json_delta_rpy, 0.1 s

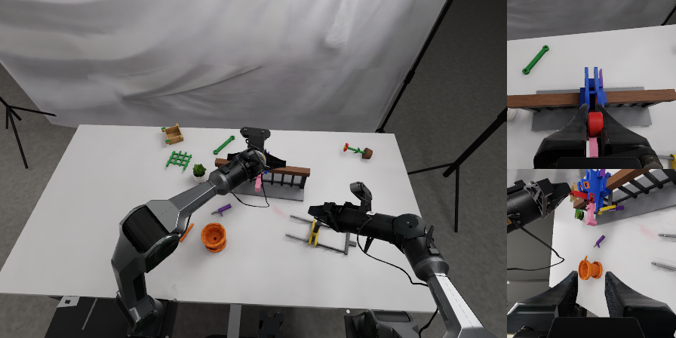R 239 -132 241, 42 75 -52, 5 -59 -81, 30. L 422 24 222, 65 -9 -76, -11 -99 2, 9. Camera -98 10 910, 57 4 -82, 6 -100 0

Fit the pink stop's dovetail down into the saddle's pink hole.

{"left": {"position": {"x": -1.4, "y": 0.0, "z": -1.7}, "rotation": {"roll": -0.2, "pitch": -0.2, "yaw": -0.1}, "grip": 0.00}}
